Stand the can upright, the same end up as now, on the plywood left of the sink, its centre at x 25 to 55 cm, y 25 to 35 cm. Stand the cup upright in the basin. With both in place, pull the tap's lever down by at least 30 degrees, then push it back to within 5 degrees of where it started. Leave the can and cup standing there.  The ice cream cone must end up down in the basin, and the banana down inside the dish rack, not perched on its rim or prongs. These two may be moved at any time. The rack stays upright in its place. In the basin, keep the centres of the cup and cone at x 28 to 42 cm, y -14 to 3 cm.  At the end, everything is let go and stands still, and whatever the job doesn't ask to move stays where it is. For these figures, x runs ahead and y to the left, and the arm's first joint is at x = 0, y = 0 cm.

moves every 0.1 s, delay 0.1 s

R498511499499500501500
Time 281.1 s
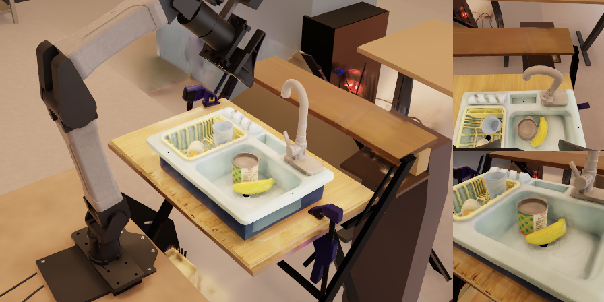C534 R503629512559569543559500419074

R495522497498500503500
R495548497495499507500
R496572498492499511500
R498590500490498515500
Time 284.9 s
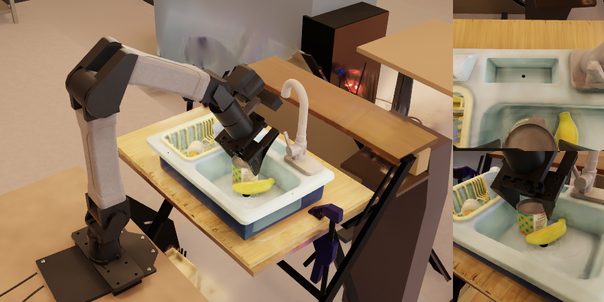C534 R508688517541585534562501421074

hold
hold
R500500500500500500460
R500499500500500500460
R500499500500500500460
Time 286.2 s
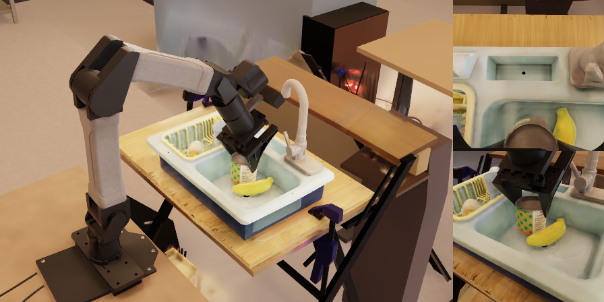C534 R507681516537588530562501421058

R510411515504500494490
R494422529504495495490
R480436541504491496490
R462463553503486498490
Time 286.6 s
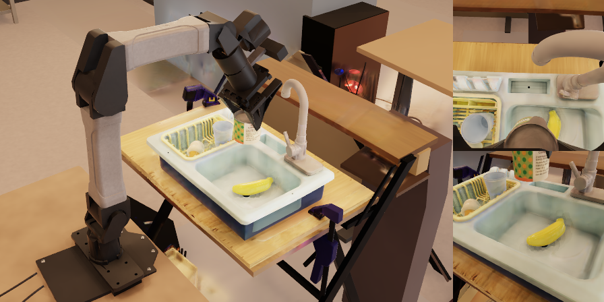C534 R506656523537586534567501426058

R455481558503484498490
R451492559501483499490
R451494560501483500490
R454492561502483499490
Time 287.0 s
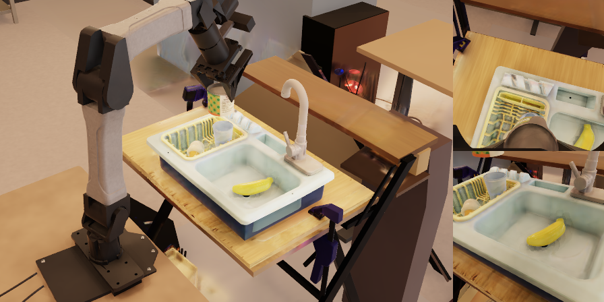C534 R489654544528586543583501444058

R454491561502483499490
R452490560502483499490
R452490559502483499490
R456497552503484499490
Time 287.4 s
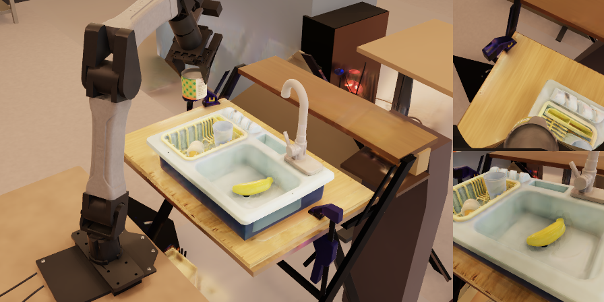C534 R472654564517586548593501464058

R461503546503486499490
R473518532502490500490
R482527525503492499490
R490538510501496500490
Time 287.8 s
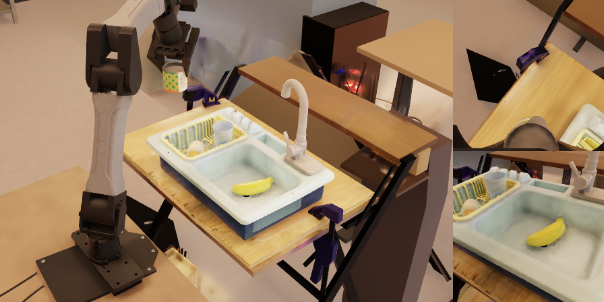C534 R462659578512584553597501476058

R493548498498497501490
R493545494
R493537495
R494530497503498500490
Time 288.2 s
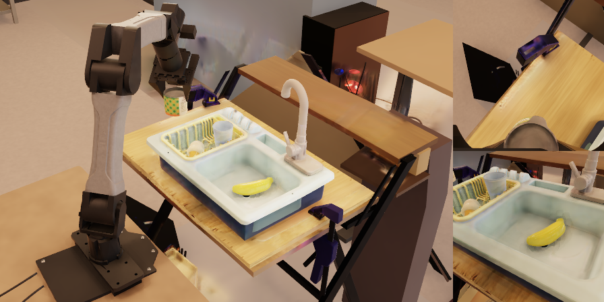C534 R462681578511587549597500477058

R494528498503499500490
R494520498503499500490
R495514499
R496510501
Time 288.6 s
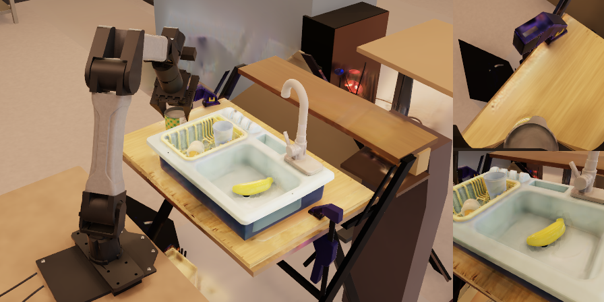C534 R462693577512586550597500477058

R497508504
R497505502
R496504501
R496504499
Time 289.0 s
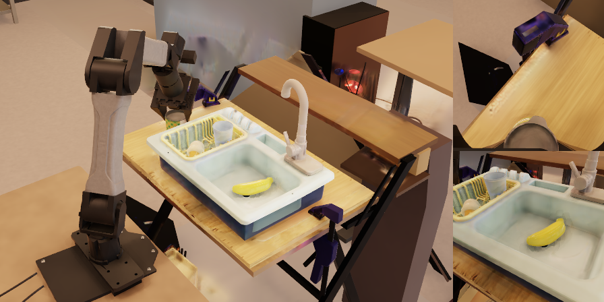C534 R462694578512585552597500477058

R496503499
R496503499
R496503499
R496503500
R497502500
R497502500
R497502500
R497502500
R497502500
R497502500
R497502500
R497502500
R498502499
R498502499
R499502499
R499502499
R499502499
R499502499
R499502499
R499502499
R499501501499499501517
R500501503499500501517
